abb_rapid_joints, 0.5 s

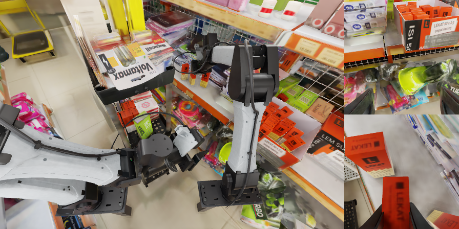R joints 2 126 101 -24 -8 -6, 578 -184 96, 64 17 -75, 20 -98 -4, 20. L joints -76 77 18 43 -12 -3, 123 -120 131, 43 -87 -25, -90 -44 -1, 65. Camera -83 -7 546, 62 -6 -78, -5 -100 3
T_ROB_R: MoveAbsJ [2.1,125.8,100.9,-24.2,-8.3,-5.6], vmax, fine, tool0;
T_ROB_R: g_MoveTo 20.4;
T_ROB_L: MoveAbsJ [-75.9,76.6,18.2,43.3,-12.0,-2.6], vmax, fine, tool0;
T_ROB_L: g_MoveTo 65.3;

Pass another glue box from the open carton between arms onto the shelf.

T_ROB_R: MoveAbsJ [2.5,128.3,102.0,-20.9,-6.4,-4.5], vmax, fine, tool0;
T_ROB_R: g_MoveTo 15.1;
T_ROB_L: MoveAbsJ [-76.1,76.4,18.1,43.1,-11.7,-2.7], vmax, fine, tool0;
T_ROB_L: g_MoveTo 66.3;
